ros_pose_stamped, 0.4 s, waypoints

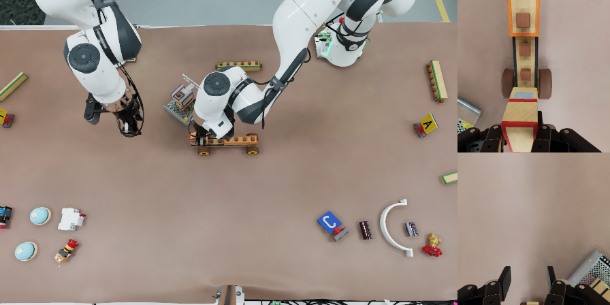R 452 -291 203, -1 1 -100, -100 -2 1, 48. L 450 -99 98, 1 -26 -97, 100 2 1, 32. Camera 861 37 1038, -35 -2 -94, -1 100 -2
right_pose: {position: {x: 0.4517, y: -0.2913, z: 0.2026}, orientation: {x: -0.714, y: 0.700, z: 0.005, w: 0.001}}
right_gripper: {position: 0.0484}
left_pose: {position: {x: 0.4499, y: -0.0989, z: 0.0984}, orientation: {x: 0.693, y: 0.709, z: -0.089, w: 0.096}}
left_gripper: {position: 0.0318}

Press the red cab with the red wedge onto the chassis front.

right_pose: {position: {x: 0.4517, y: -0.2915, z: 0.2023}, orientation: {x: -0.714, y: 0.700, z: 0.004, w: 0.004}}
right_gripper: {position: 0.0480}
left_pose: {position: {x: 0.4499, y: -0.1009, z: 0.0964}, orientation: {x: 0.694, y: 0.707, z: -0.094, w: 0.095}}
left_gripper: {position: 0.0001}
